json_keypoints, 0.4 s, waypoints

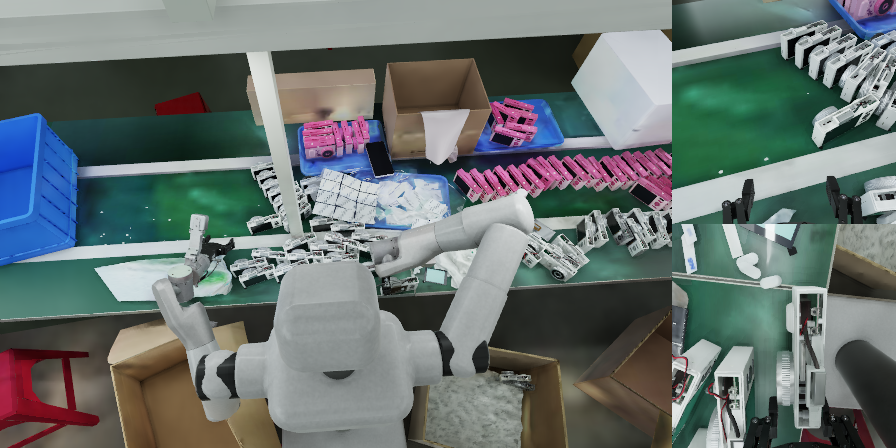R 291 -164 52, 0 -7 -100, -100 -10 1, 37. L 463 346 119, 79 -18 -59, -23 -97 -2, 70. Camera -134 3 1216, 49 -3 -87, -9 -100 -2
{"right": {"points": [290.5, -155.7, 171.3, 319.1, -161.3, 51.5, 262.1, -166.9, 51.8]}, "left": {"points": [367.9, 366.9, 189.6, 452.0, 302.1, 117.8, 473.2, 389.5, 120.0]}}

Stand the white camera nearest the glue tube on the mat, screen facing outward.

{"right": {"points": [290.6, -155.4, 170.7, 325.8, -160.4, 50.8, 256.1, -167.3, 51.1]}}
